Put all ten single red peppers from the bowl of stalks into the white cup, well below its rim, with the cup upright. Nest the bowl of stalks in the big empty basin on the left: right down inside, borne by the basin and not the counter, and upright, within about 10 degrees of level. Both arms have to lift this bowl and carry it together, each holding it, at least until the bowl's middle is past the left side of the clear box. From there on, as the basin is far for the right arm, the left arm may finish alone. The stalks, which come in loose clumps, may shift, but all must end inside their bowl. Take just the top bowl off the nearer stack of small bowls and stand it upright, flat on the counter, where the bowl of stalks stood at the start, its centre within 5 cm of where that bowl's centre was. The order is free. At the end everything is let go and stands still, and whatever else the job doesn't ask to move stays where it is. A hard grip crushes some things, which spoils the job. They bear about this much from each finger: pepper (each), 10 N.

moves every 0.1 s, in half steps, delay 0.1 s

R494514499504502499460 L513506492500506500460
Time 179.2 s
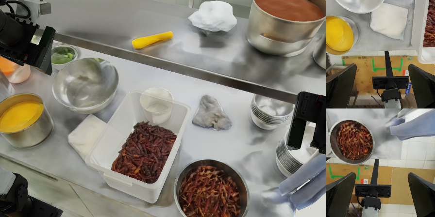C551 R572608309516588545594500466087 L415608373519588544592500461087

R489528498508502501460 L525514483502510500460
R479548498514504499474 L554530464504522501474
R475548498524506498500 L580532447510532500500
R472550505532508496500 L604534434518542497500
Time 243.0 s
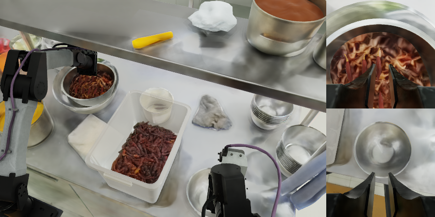C551 R535666310512569572599500484021 L419693456506574567600500491021

L501488506
L503488506
L501488506
L503488506
L503488508
L501486508
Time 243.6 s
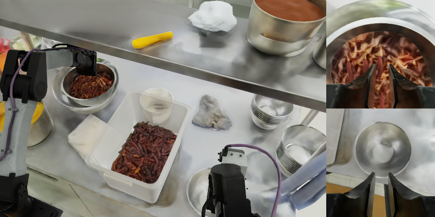C551 R535666310512569572599500484021 L419693456506574567600500491021

L503486508
L503486508
L501488506
L503490504
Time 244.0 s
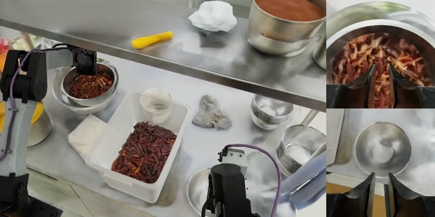C551 R535666310512569572599500484021 L419693457506574567600500491021

L501490504
L503490504
L502490502
L500490502
L498506498498496500500
L495522495496492501500
L493532493494490501500
L492542491492488499500
L494540491492492499500
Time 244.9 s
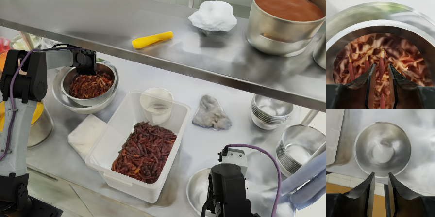C551 R535666310512569572599500484021 L418693457504573568600501493021

L496540491492494499500
L498540490492496499500
L498540490492496499500
L498540490492496499500
L498540490492496499500
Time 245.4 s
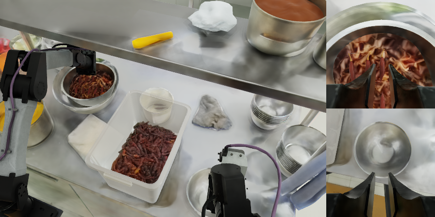C551 R535666310512569572599500484021 L418693457503573568600500495021

L498540490492496499500
L499534492492498501500
L499520496
hold
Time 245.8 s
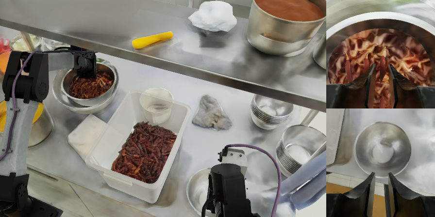C551 R535666310512569572599500484021 L417698455502576566600500497021

hold
hold
hold
L499502496
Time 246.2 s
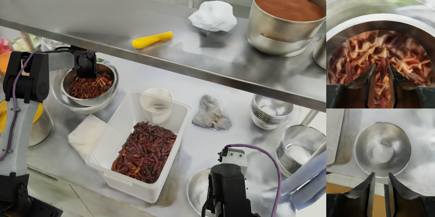C551 R535666310512569572599500484021 L417698456502575566600500497021

hold
hold
hold
L500500500500500500487
